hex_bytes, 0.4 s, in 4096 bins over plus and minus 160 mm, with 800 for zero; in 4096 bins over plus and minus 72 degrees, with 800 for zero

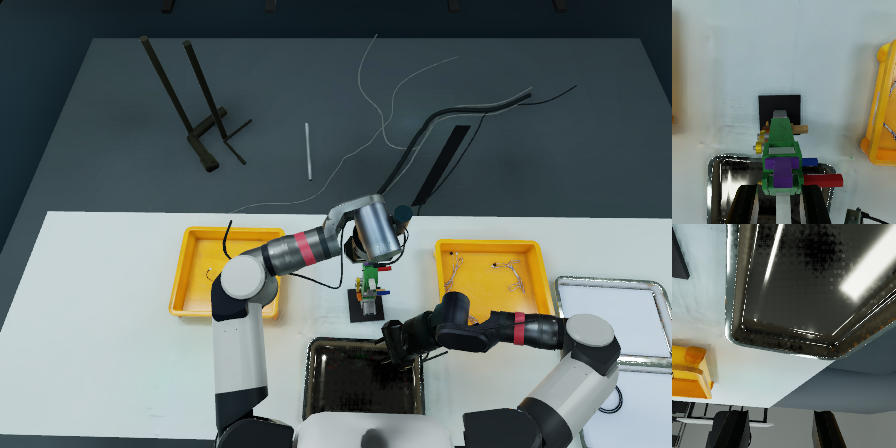R 100 1122 189, -60 78 -14, 26 3 -97, 35. L 67 948 396, 1 98 18, 100 -2 6, 23. Camera 1309, -2 89 45, 100 2 0

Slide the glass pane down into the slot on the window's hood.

7F37F78047FF7FC80041A9878187C68057FE7FD84E
